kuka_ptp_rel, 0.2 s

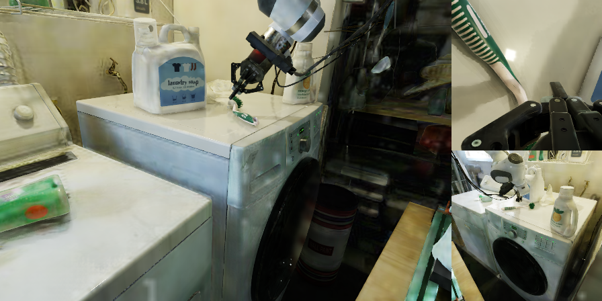R joints -8 6 4 -123 51 143 16, 638 24 60, 39 43 -81, 73 39 56, 0. Camera 84 630 210, 63 -67 -38, -71 -70 5

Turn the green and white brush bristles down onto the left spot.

PTP_REL {A1 0.22, A2 -0.13, A3 0.02, A4 -0.05, A5 -0.99, A6 0.35, A7 0.86}
GRIP(28.4)
